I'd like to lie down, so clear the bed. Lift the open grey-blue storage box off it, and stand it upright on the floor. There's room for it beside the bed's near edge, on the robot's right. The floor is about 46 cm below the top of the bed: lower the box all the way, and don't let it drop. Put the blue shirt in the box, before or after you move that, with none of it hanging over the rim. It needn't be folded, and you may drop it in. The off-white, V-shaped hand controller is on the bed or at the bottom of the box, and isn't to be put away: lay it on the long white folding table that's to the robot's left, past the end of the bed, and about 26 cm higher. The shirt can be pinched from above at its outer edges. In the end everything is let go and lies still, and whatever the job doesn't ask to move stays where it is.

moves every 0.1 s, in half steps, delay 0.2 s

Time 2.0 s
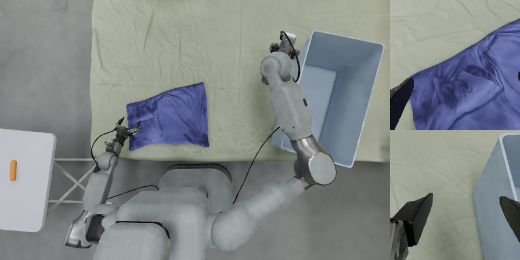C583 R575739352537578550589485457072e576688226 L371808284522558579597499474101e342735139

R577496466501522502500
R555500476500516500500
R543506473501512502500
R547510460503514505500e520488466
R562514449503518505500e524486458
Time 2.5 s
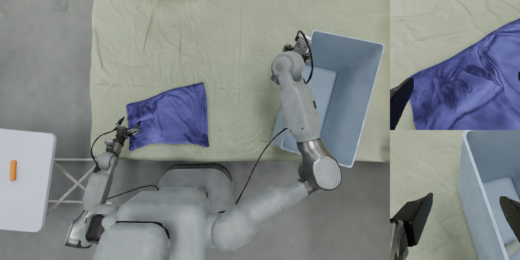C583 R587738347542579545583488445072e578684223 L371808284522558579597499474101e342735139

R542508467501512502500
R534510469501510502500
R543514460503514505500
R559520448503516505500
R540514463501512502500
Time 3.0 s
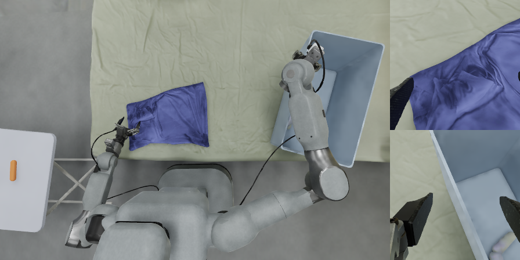C583 R599741337544580541576492435072e583683215 L371808284522558579597499474101e342735139

R531518468502512504500
R535524461503514507500
R552530447501516506500
R534520464500510504500
R523530469501512506500
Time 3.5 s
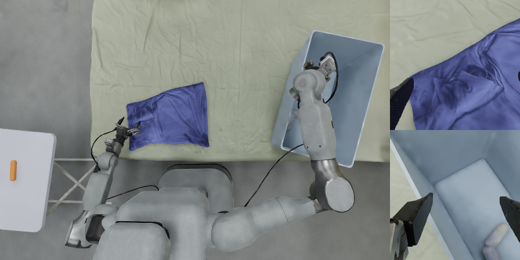C583 R609745328545581538568497426072e586684207 L371808284522558579597499474101e342735139

R526542461502516508500
R536550450500516509500
R527536463498510505500
R518542467498512505500
R512556465498514510500
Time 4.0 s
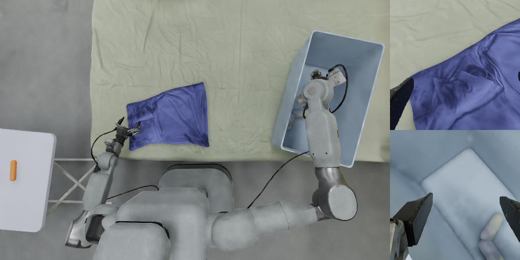C583 R618754317544583533557502418072e588684200 L371808284522558579597499474101e342735139

R519568456496516511500
R518546467498512505500
R509548472498510505500
R504560471498512510500
R507572463496514511500
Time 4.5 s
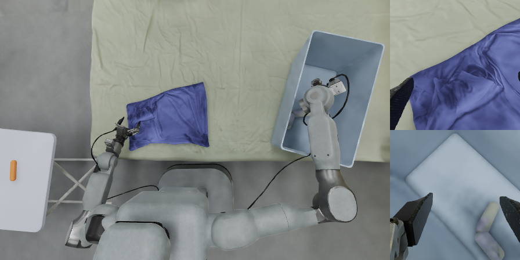C583 R621766310541587528548505412072e589686198 L371808284522558579597499474101e342735139

R507550472496510506500
R503550474496508506500
R501560473498512510500
R503572465496514511500
R505552473496510506500
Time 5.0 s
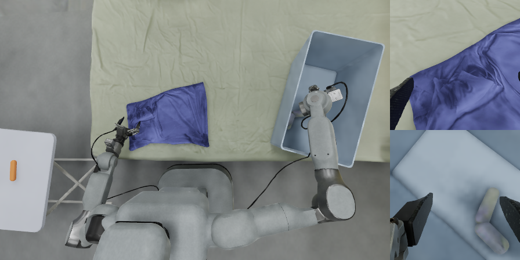C583 R621780304536590523538508408072e589687198 L371808284522558579597499474101e342735139

R506550475498510505500
R501560473498512510500
R503570465496512511500e497528499
R505550473496508506500e496528497
R503542479498508505500
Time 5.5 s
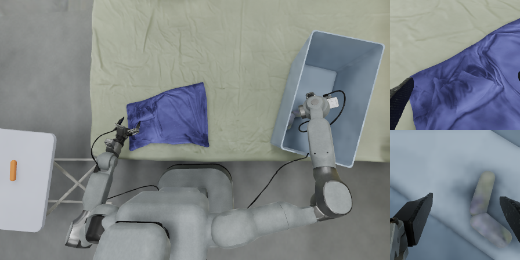C583 R621795297530594518528509404072e588690199 L371808284522558579597499474101e342735139

R502536486500508504500
R503536483498508505500
R502528486498506505500
R503524488
R501520488499504503500e497520495
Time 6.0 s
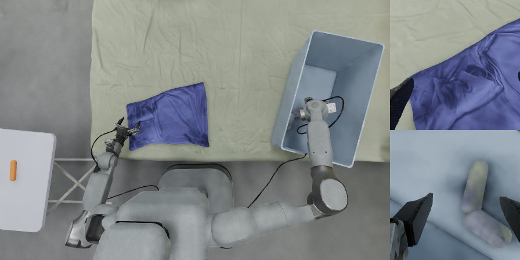C583 R621805293527595515521509403072e588694199 L371808284522558579597499474101e342735139

R501520488e497522495
R501516493
R501514493499502503500
R499514494
R500510496
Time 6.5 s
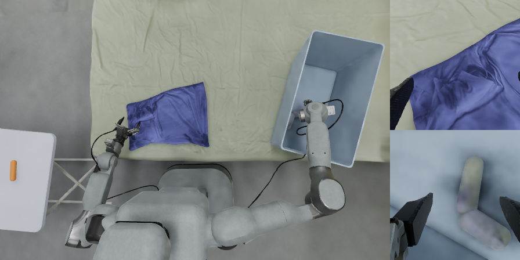C583 R621809290525596514518509402072e587697198 L371808284522558579597499474101e342735139

R501506497
Re498512496
Re498512496
hold
hold
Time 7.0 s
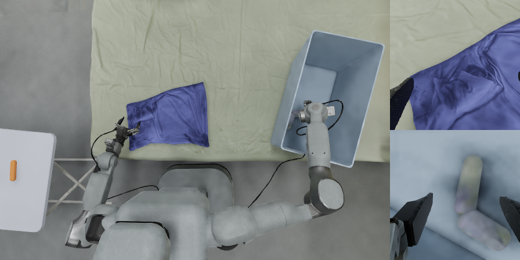C583 R621811290524596513518509402072e587699198 L371808284522558579597499474101e342735139

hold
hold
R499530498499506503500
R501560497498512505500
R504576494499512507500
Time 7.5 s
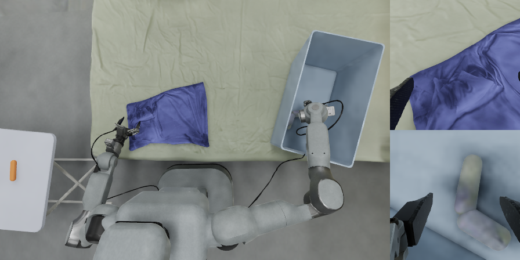C583 R621811290524596513517509402072e587700198 L371808284522558579597499474101e342735139

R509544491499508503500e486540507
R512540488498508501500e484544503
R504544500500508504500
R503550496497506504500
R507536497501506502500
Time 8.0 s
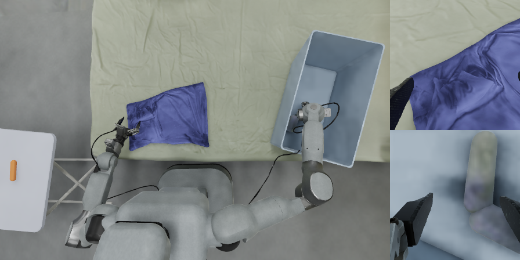C583 R621825290521597511509509401072e583709202 L371808284522558579597499474101e342735139

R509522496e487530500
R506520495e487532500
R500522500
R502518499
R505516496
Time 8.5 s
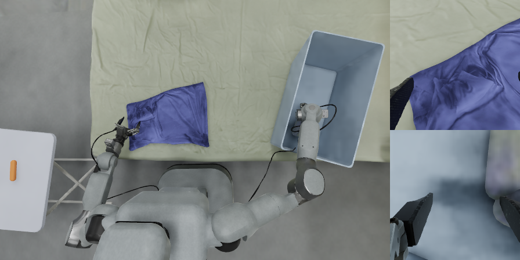C583 R622833290520597511506510401072e579716205 L371808284522558579597499474101e342735139

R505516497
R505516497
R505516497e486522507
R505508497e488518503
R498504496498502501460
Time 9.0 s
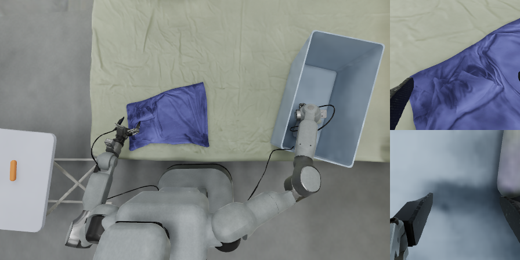C583 R623837290520597511506510401072e577719207 L371808284522558579597499474101e342735139

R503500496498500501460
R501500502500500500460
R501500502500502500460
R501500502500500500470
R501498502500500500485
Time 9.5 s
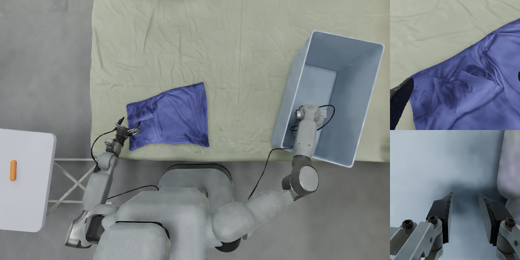C583 R623838289520598510506509401022e576721207 L371808284522558579597499474101e342735139

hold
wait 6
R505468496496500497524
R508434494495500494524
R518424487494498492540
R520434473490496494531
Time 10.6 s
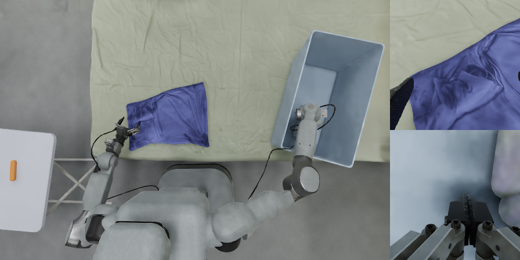C583 R624833288521597507506506400011e577720206 L371808284522558579597499474101e342735139

R519460469491498495540
R514480478496498495527
R507494481496498497516e504502485
R506498480495500498500e501506488
R504498485
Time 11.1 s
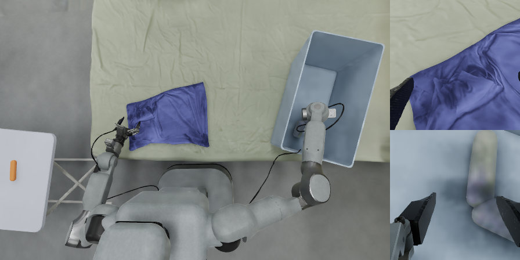C583 R630821282527596502507500400067e582712201 L371808284522558579597499474101e342735139

R504498489497498499500
R507496486
R505496487496498497500
R505498487
R501502493
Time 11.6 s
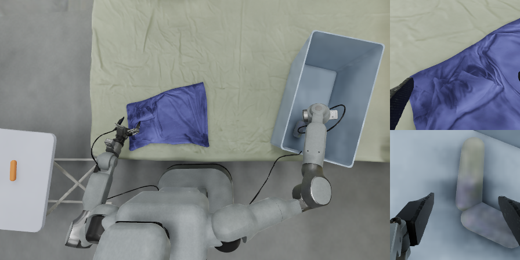C583 R632820279528596499507497400069e582712199 L371808284522558579597499474101e342735139

R501502493
R497504495
R497504495
R498504496
R498502496
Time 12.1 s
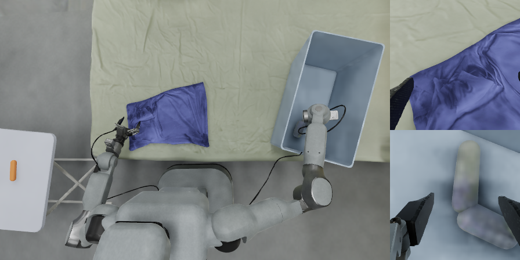C583 R632819278529596499507497400069e583712199 L371808284522558579597499474101e342735139

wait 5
R510530498497504499500
R516552497495506498500
R513550494493506499500
R514536498496504500500
R515530499
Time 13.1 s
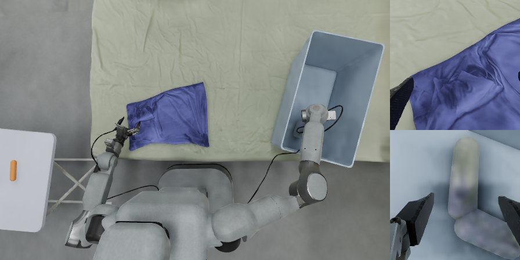C583 R633826277530595495505494400069e580716202 L371808284522558579597499474101e342735139

R510528498499502498500
R506522499
R505516502
R504514500
R504514500
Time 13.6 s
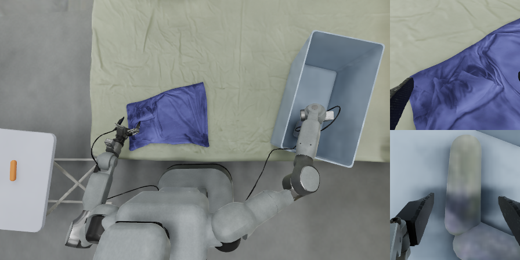C583 R636833277530595494503492400069e576720208 L371808284522558579597499474101e342735139

R503514501
R503514501
R503510501
R503504501498500501460
R501500502500500500460
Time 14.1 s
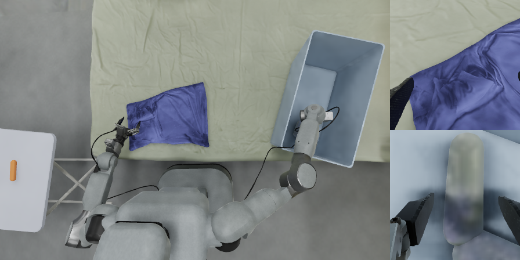C583 R636837276530595494503492400069e573722210 L371808284522558579597499474101e342735139

R500500504500500500460
R499500503500500500460
R498500501500500500461
R498500501500500500461
R500500500500500500461
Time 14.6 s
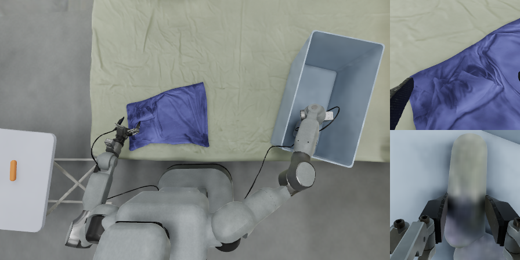C583 R637837277530595493503492400039e573722211 L371808284522558579597499474101e342735139

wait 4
R500470500
R500440500502498499490
R502422508504496498490
R495450509
R490454516504496500490
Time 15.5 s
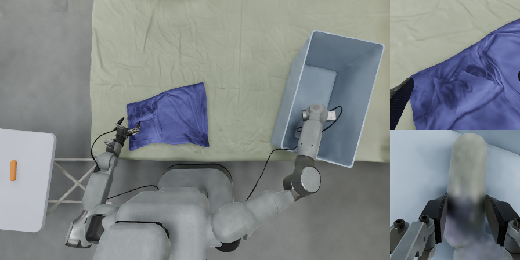C583 R637830276531595493503492400039e577719207 L371808284522558579597499474101e342735139

R489440514506494499490
R496422515507494497490
R494450512
R486456522504494500490e508490483
R484444527506492499490
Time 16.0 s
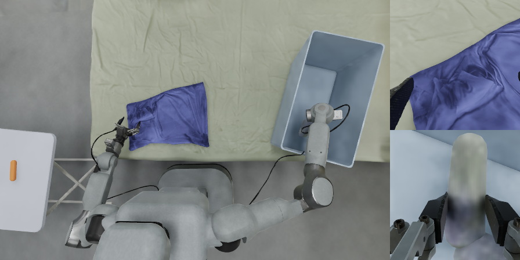C583 R637815278533595497507495400039e583710199 L371808284522558579597499474101e342735139

R488428535510490498490
R491452522505492497490
R485456525505492497490
R482446533509490496490
R484432541511490495490
